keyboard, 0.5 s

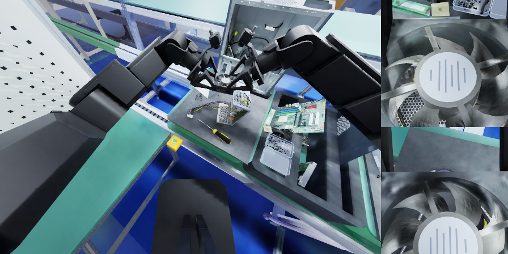R 146 244 333, -66 73 19, 29 1 96, 69. L 89 255 350, 79 57 -21, -27 1 -96, 70. Base. Camera 485, 0 86 51, 100 0 0

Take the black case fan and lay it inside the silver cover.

R> a1 r2 s1 j1 z30 L> d8 s5 e1 l1 x12
